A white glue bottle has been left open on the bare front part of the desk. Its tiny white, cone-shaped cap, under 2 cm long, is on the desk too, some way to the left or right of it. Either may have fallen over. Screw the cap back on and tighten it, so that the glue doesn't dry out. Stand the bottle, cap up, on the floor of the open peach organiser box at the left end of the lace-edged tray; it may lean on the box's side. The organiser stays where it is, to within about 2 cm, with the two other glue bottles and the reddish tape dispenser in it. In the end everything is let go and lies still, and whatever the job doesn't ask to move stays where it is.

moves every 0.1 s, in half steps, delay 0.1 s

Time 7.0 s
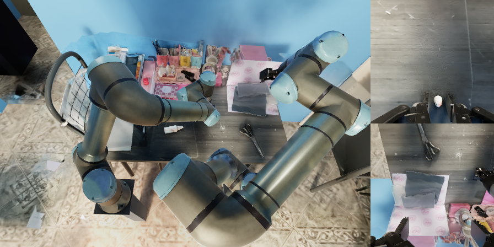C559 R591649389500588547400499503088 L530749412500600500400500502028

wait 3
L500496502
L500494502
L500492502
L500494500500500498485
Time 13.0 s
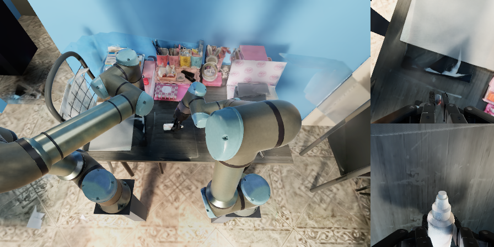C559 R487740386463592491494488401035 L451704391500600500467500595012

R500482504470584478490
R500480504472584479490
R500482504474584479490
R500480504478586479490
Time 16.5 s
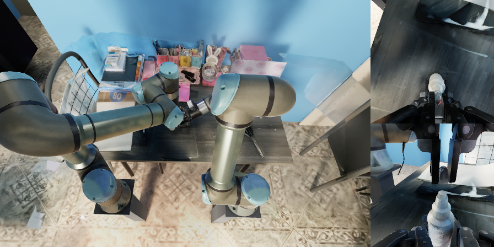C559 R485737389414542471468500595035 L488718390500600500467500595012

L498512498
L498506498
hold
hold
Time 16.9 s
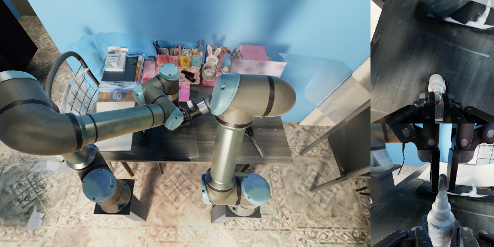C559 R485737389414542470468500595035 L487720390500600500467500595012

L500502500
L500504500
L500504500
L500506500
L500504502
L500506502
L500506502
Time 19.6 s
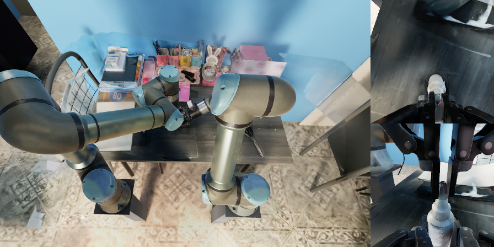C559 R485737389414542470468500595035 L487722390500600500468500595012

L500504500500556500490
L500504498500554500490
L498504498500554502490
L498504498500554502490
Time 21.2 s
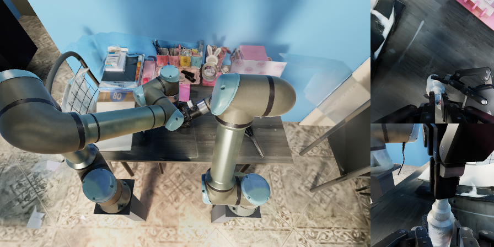C559 R485737389414542470468500595035 L488722390500600500586500550012

L500502500500554500490
L500502500500554500490
L500502500500554500490
L500502500500556500490
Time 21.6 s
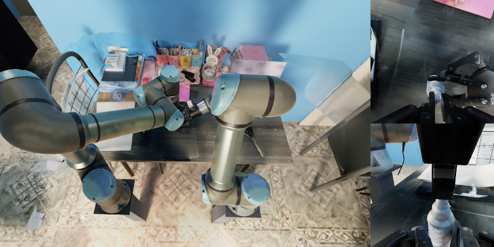C559 R485737389414542471468500595035 L487722390500600500598500518012

L500504500500554500490
L500504500500554500490
L500504500500554500490
L500504500500556502490
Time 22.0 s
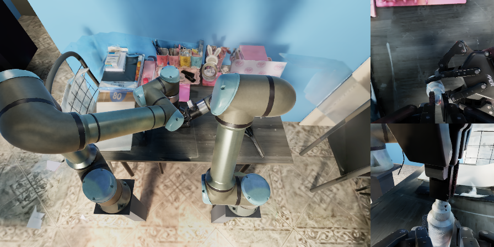C559 R485737389414542471468500595035 L487722390500600500599500483012

L500504500500556502490
L500504500500554502490
L500502500500554500490
L500502500500554500490
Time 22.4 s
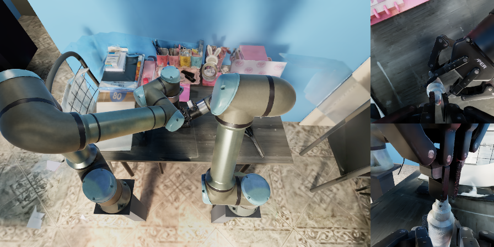C559 R485737389414542470468500595035 L487723390500600500587500450012

L498502500500556500490
L498500500500556500490
L498500500500554500490
L498500500500554500490
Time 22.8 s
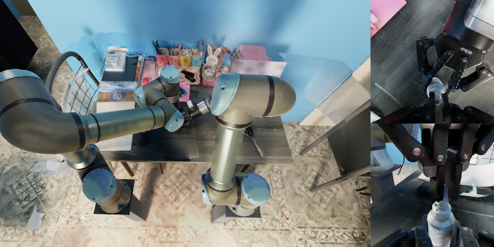C559 R485737389414542470468500595035 L487723390500600500564500423012

L500502500500554500490
L500504500500554500490
L500504500500554500490
L500504498500554502490
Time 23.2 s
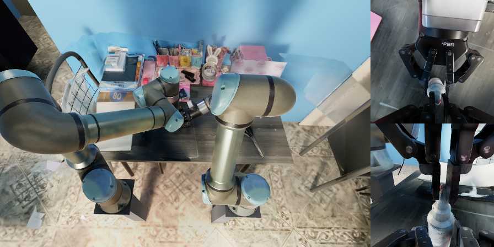C559 R485737389414542470468500595035 L488723391500600501535500406012

L498502498500556502490
L498502498500556502490
L500500500500500500490
L500500500500500500490
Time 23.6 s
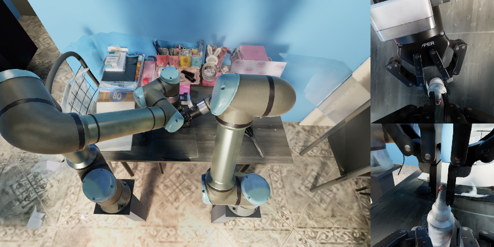C559 R485737389414542470468500595035 L487723391500600501503501400012

L500498500
L500498500500516500490
hold
L500498500500488500490
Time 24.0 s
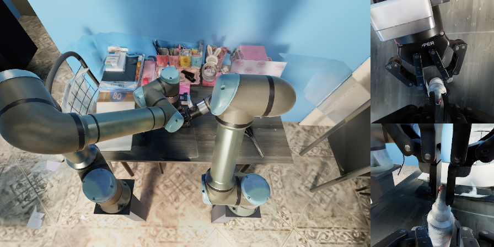C559 R485737389414542470468500595035 L487723391500600501504501400012

L500500500500476500490
L500502500500480500490
L500502502500492500490
L500504502500520500490
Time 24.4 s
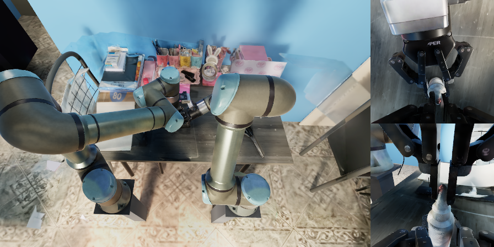C559 R485737389414542471468500595035 L487723391500600501515501401011

L500504500500540500490
L500504500500554500490
L498502500500554502490
L500500500500500500490
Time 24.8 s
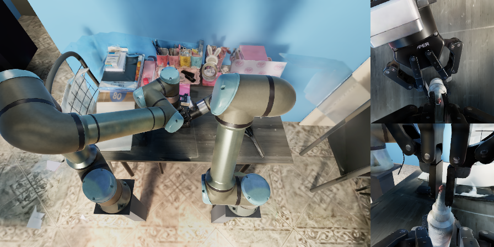C559 R485737389414542470468500595035 L488723391500600501491501400012

L500500500500500500490
L502498500500494500490
L500496500500516500490
hold
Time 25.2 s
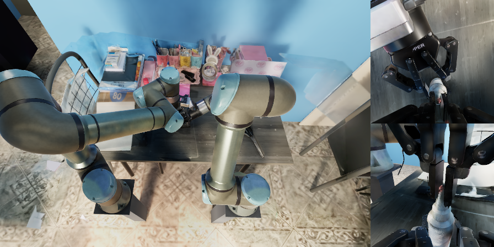C559 R485737389414542471468500595035 L488723391500600501486501401011

hold
hold
hold
R502502500500500500536
R502502500500500500536
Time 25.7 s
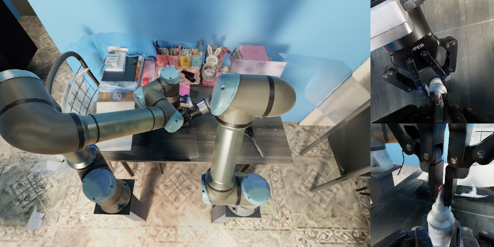C559 R485737389414542471468500595035 L488723391500600501486501401011

R502502500500500500536
R502502500500500500527
R512494503500500500515
R523486507 L500496500
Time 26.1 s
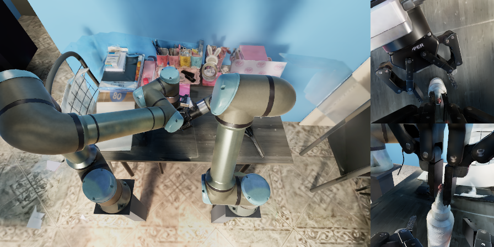C559 R485737389414542471468500595069 L488722391500600501486501401011

R545468515 L500480500
R560456521 L500466500
R567450526 L496454514500484500490
R566452524 L493454527500470500490
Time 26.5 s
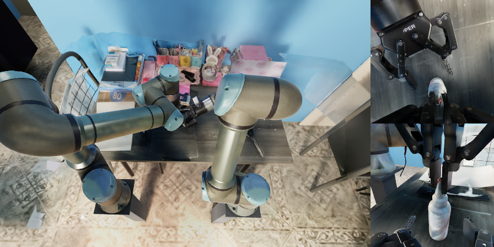C559 R493732392414542471468501595070 L488718391500600501487501401011

R548464518 L484462554500438500490
R535474512 L476476572500418498490
R515488508 L470486587498398498490
R507494505 L469488589498396498490
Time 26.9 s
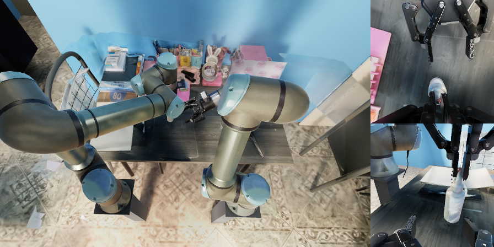C559 R502726395414542471468500595070 L484712401500600501527501404011

L471488591498394500490
L469488589500396500490
L469488589500396500490
L469488591498396500490
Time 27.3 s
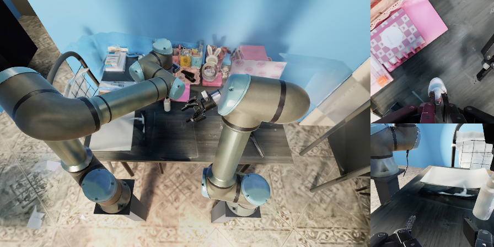C559 R502725395414542471468500595070 L479709417501600501581500441011

L469490591498396500490
L469490591498396500490
L469490589500394500490
L471488591498396500490
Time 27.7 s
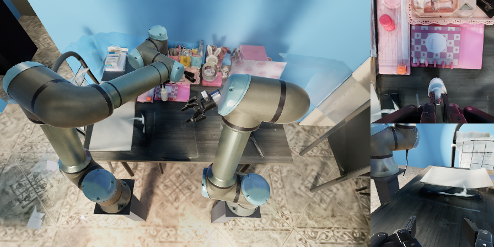C559 R502725395414542471468500595070 L473707434500600501600500504011

L471488589498396500490
L469488591498396500490
L469490589500394500490
L469490591500394500490
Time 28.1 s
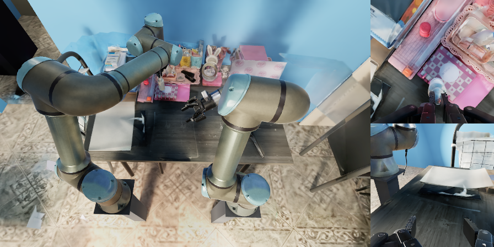C559 R502725395414542471468500595070 L468704450500600500576500565011

L471492589498398500490
L473492590498402500490
L484498587498426500490
L492500586500448500490
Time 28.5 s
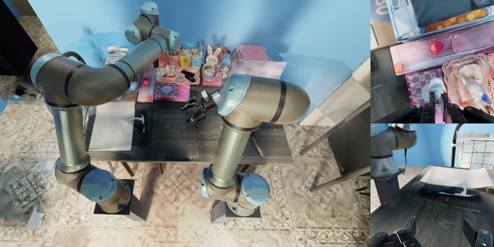C559 R502725395414542471468500595070 L463702466500600500523500597011

L504508583500478500490
L511510582500490500490
L513514578
L511512576
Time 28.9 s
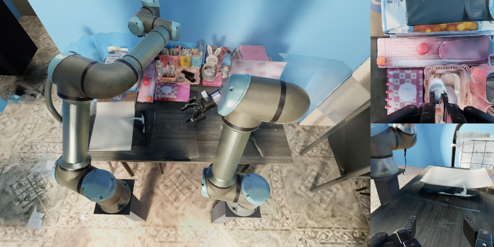C559 R502725395414542471468500595070 L464702482501600500507500600011

L509512557
L507510541
L502506516
L501506508
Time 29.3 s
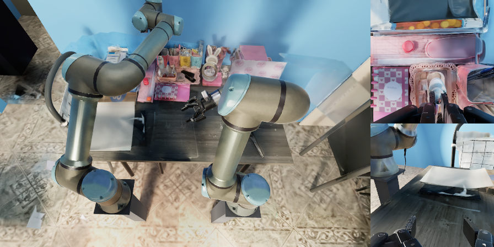C559 R502725395414542471468500595070 L466704492501600500507500600011

L500504500
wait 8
L502504498500500502490
L504506496499500506490
L507514493497500510490
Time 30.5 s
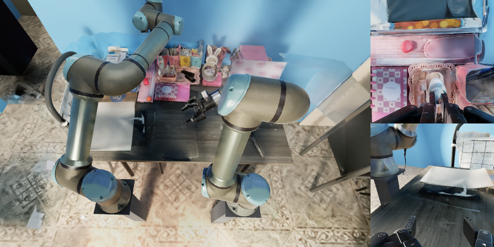C559 R502725395414542471468500595070 L466704492500600500507500600011

L511520491497502510490
L509532493497502508490
L506542497
L502554498
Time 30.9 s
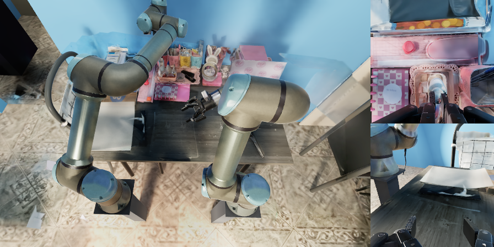C559 R502725395414542471468500595070 L467708491495600498507502600011

L502556498
L502548498
L502540498
L502528500
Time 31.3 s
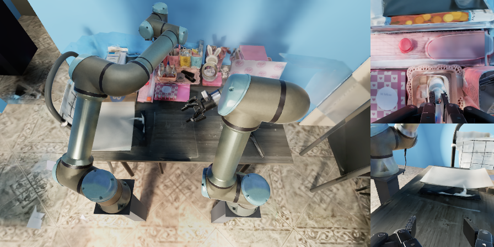C559 R502725395414542471468500595070 L467717491494600498507502600011

L502522498
L502514498
L500512498
L500506500
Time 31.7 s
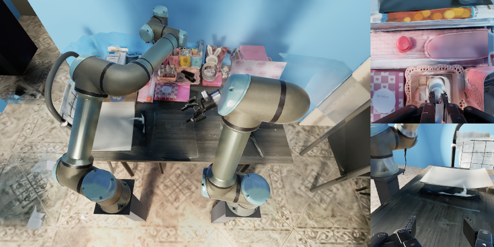C559 R502725395414542471468500595070 L467721491494600498507502600011

L500504500
hold
hold
L500502498500500500520
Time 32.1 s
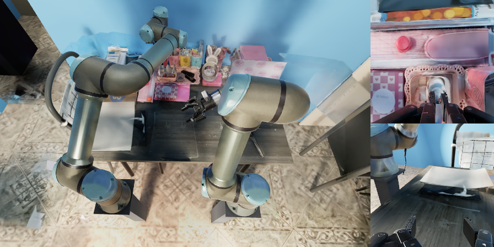C559 R502725395414542471468500595070 L467722491494600498507502600011

L500502498500500500520
L500500500500500500520
L502496500500500500511
L502490500
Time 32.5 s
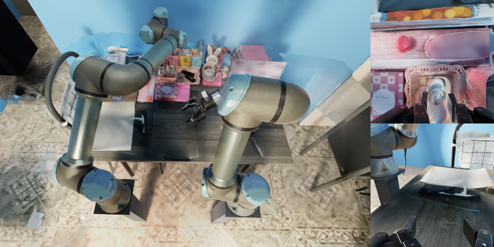C559 R502725395414542471468500595070 L467722491494600498507502600031

L500486500
L500456500
L500428500
L500406500
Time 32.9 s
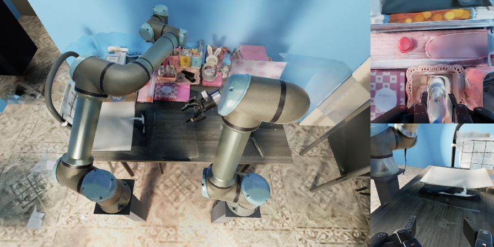C559 R502725395414542471468500595070 L467718490494600498507503600032

L500404502
L500420502
L500438500
L500468500
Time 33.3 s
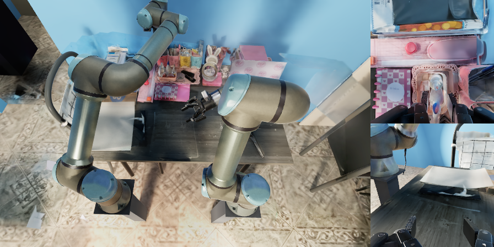C559 R502725395414542471468500595070 L468702491494600498507503600032

L500486500
hold
hold
hold
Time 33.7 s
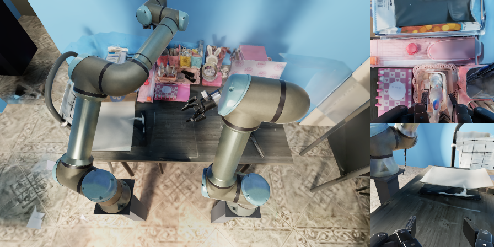C559 R502725395414542471468500595070 L468699491494600498507503600032

hold
hold
hold
hold
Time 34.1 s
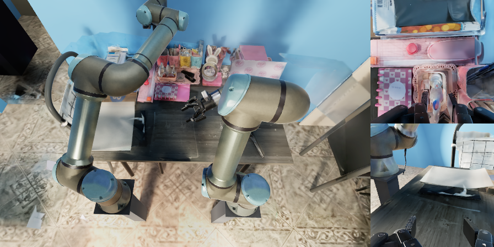C559 R502725395414542471468500595070 L468699491494600498507503600032

hold
hold
hold
hold
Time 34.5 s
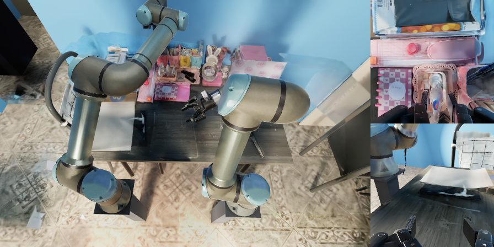C559 R502725395414542471468500595070 L468699491494600498507503600032

hold
hold
hold
hold
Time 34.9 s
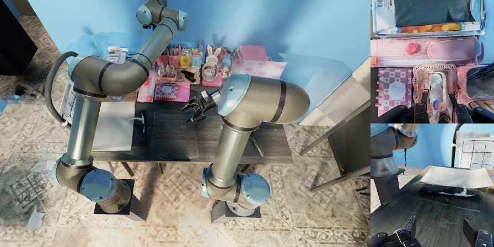C559 R502725395414542471468500595070 L468699491494600498507503600032

done
